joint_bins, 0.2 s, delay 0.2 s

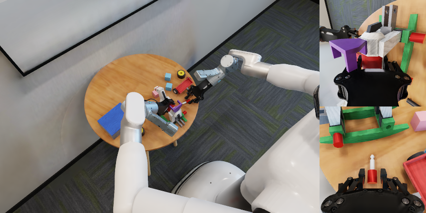R joints 37 35 -47 -64 16 5 57, 475 -127 21, 17 75 -64, 97 -23 0, 26. L joints -62 30 79 -64 43 -56 -20, 478 9 91, 0 -71 -70, 1 70 -71, 40. Camera 134 358 932, 38 -33 -86, -64 -77 0

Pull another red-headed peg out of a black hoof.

132 126 122 114 125 134 136 97 128 128 128 128 128 128 128 1
